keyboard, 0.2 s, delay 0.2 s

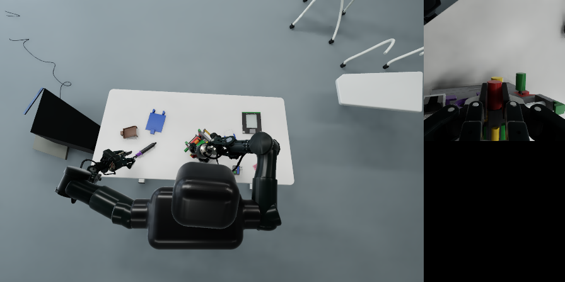R -89 1160 297, -44 90 6, -68 -38 63, 19. L -453 1221 314, 42 73 54, 79 0 -61, 41. Camera 1283, 1 95 31, 100 -1 0

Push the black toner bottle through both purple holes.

R> a10 w9
